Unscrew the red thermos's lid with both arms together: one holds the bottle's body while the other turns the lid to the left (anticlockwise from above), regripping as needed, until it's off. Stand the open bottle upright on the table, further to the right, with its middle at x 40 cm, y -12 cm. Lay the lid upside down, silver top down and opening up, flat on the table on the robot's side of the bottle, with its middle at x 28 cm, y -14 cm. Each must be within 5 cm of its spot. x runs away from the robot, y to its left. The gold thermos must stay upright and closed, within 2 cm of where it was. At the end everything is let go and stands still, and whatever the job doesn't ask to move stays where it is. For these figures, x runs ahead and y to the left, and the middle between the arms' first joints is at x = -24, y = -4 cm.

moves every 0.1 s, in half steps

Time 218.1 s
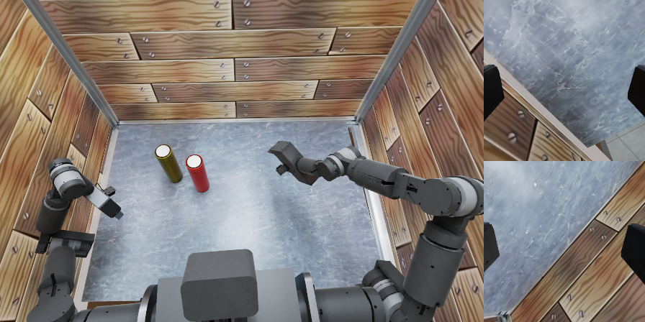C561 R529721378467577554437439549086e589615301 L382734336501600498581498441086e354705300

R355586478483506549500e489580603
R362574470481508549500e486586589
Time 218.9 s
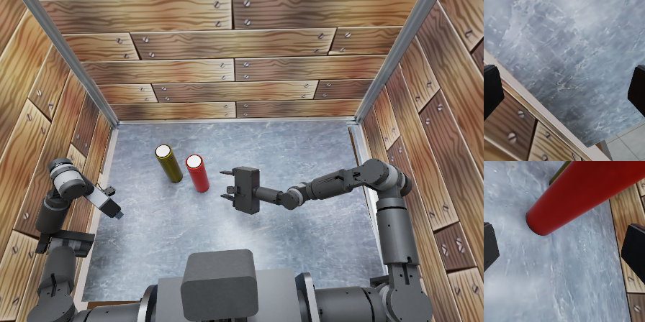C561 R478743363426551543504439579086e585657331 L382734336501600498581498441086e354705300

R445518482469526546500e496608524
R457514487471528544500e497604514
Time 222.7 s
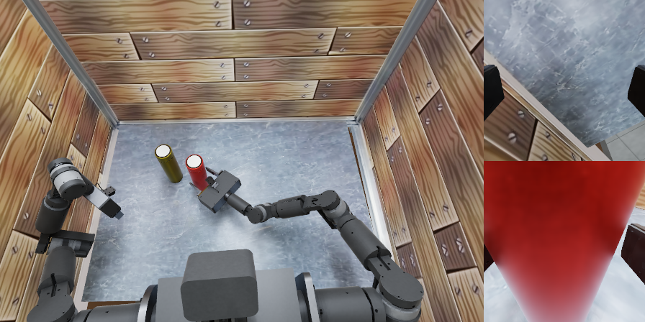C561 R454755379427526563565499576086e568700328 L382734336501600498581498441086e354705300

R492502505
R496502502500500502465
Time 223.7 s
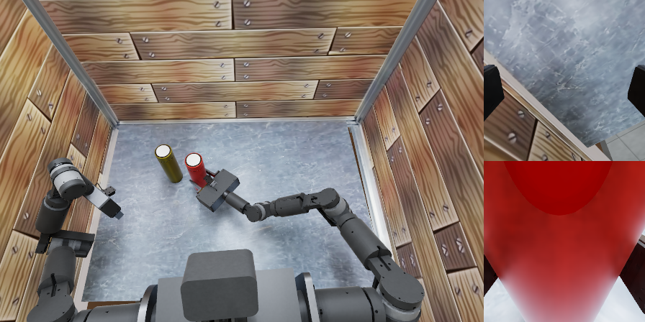C561 R452752379427527562565500576065e567697329 L382734336501600498581498441086e354705300

R500482500
R502494500
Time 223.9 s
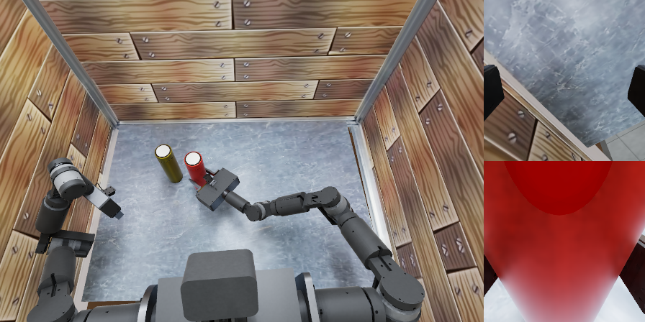C561 R452751379427527563565500576065e568696329 L382734336501600498581498441086e354705300

hold
hold
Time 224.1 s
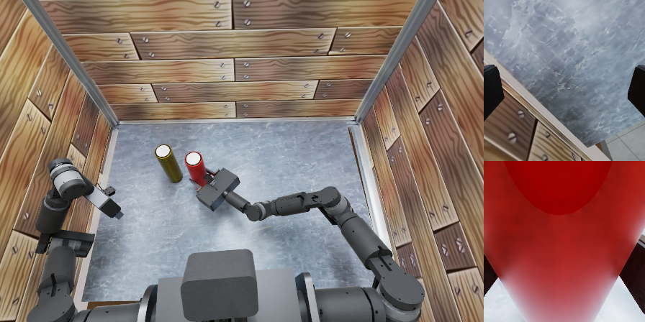C561 R453751379427527563565500576065e568696329 L382734336501600498581498441086e354705300

hold
hold
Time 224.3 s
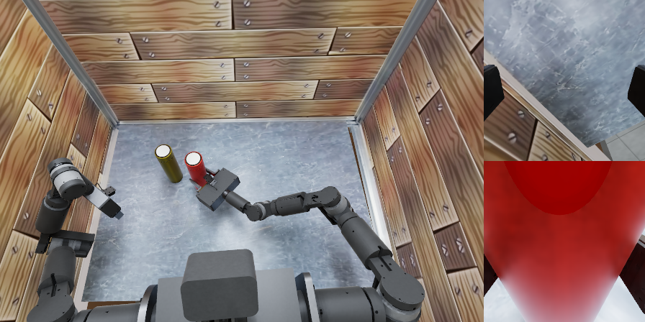C561 R453751379427527563565500576065e568696329 L382734336501600498581498441086e354705300

hold
hold
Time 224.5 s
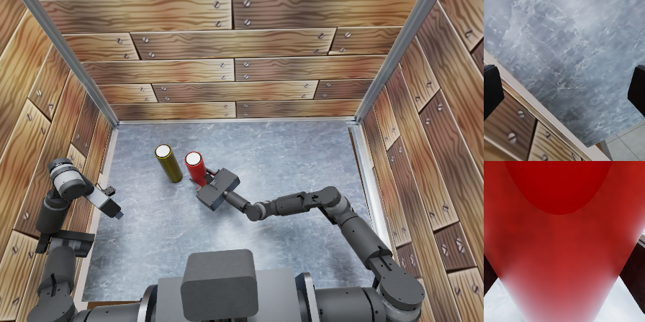C561 R453751379427527563565499576065e568695329 L382734336501600498581498441086e354705300

R510498503506500496490e504492502
R539496509519498485490e513470509
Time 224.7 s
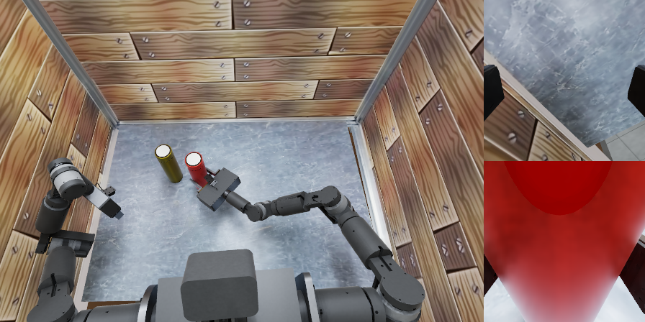C561 R455750379427527563564495576065e568693330 L382734336501600498581498441086e354705300

R579496519532496472490e527442516
R616496536539498463490e537424519
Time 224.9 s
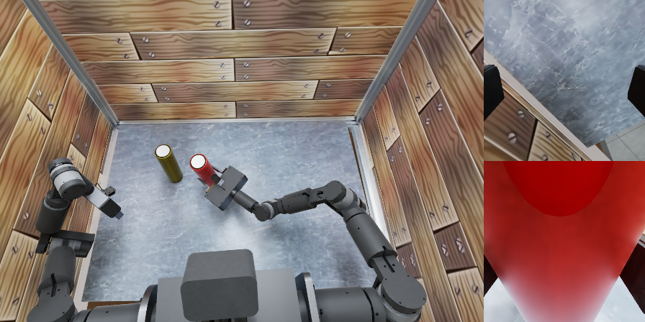C561 R464750381429527566561477576065e571687331 L382734336501600498581498441086e354705300

R637496546539502459490e539422513
R631494545533506464490e536432506
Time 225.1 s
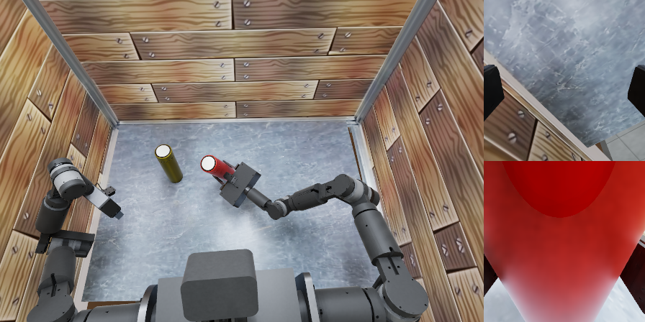C561 R479750386434528570557458570065e575679333 L382734336501600498581498441086e354705300

R592494530520506477490e522456504
R539496513509502491490e510482501
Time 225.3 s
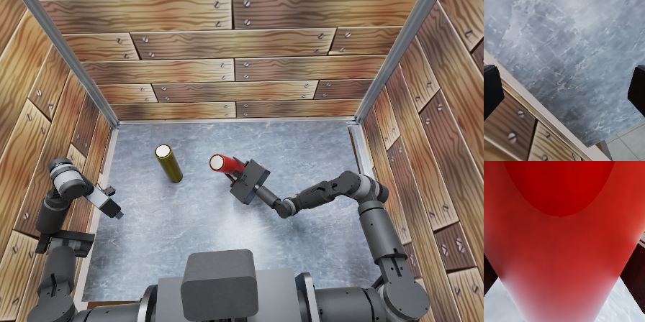C561 R487750389437528573555451567065e577676333 L382734336501600498581498441086e354705300

R506500502
hold
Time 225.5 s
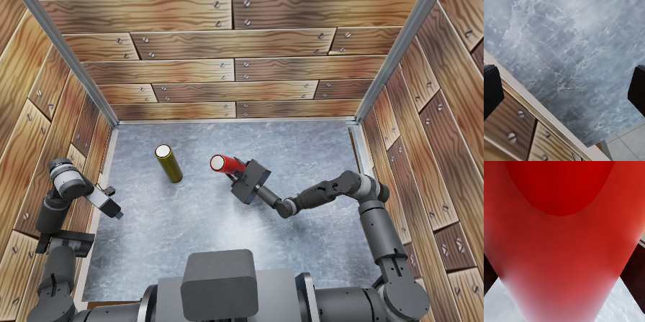C561 R487750389437528573555450567065e578675333 L382734336501600498581498441086e354705300

hold
hold
L513500509502502498500e506498504
